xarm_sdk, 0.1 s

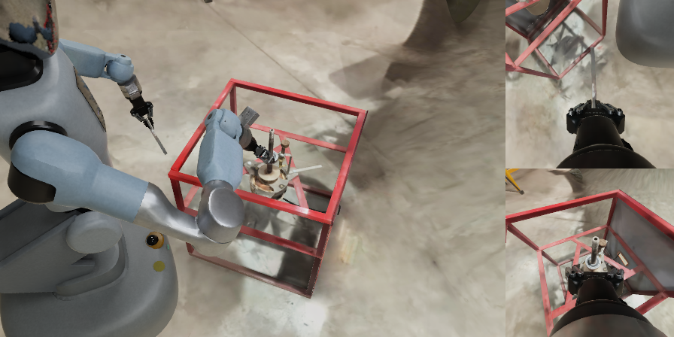R 565 39 473, 53 21 -82, 35 -93 -1, 84. L 240 485 318, 18 -12 -98, -98 -11 -17, 11. Camera 187 -805 1469, 24 61 -76, 93 -37 0
right.set_servo_cartesian([565.1, 39.5, 472.7, -179.2, -35.0, 20.3])
right.set_gripper_position(690)
left.set_servo_cartesian([240.2, 484.8, 318.0, -170.2, -7.7, -84.9])
left.set_gripper_position(89)

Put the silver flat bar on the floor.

right.set_servo_cartesian([568.9, 37.9, 471.8, -179.7, -35.2, 20.8])
right.set_gripper_position(684)
left.set_servo_cartesian([252.1, 474.7, 285.5, -170.2, -7.8, -84.9])
left.set_gripper_position(0)
